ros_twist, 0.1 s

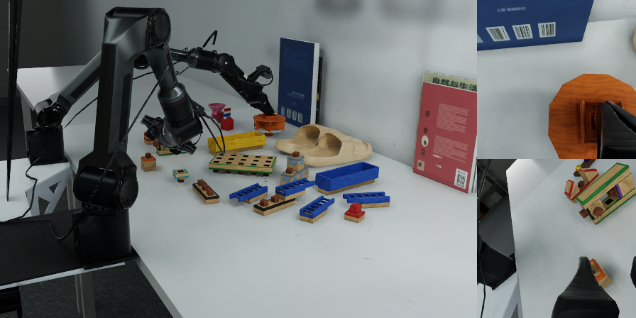R 230 50 91, 13 91 -39, 75 -35 -56, 40. L 652 257 78, 70 -10 -70, -15 -99 0, 0. Camera -200 -1169 451, 44 84 -30, 89 -46 1

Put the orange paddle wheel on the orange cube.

right_twist: {linear: {x: 0.034, y: -0.029, z: 0.030}, angular: {x: 0.27, y: 0.50, z: -0.38}}
right_gripper: {position: 0.040}
left_twist: {linear: {x: 0.000, y: 0.000, z: 0.003}, angular: {x: 0.00, y: 0.00, z: 0.00}}
left_gripper: {position: 0.000}
